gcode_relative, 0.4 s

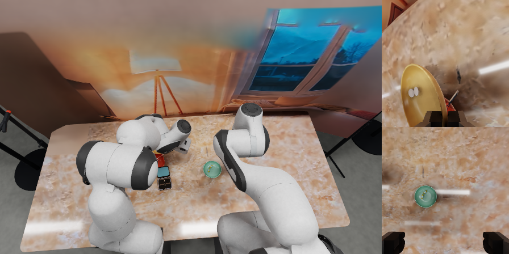R 329 -221 315, -2 1 -100, 2 -100 -1, 78. L 444 106 120, 12 36 -93, -30 -88 -38, 5. Camera -99 -12 1235, 51 -1 -86, -5 -100 -2

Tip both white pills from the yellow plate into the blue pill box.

T2 G91 G1 X-47.6 Y-22.2 Z2.2 A-1.8 B0.6 C2.7 S0.0
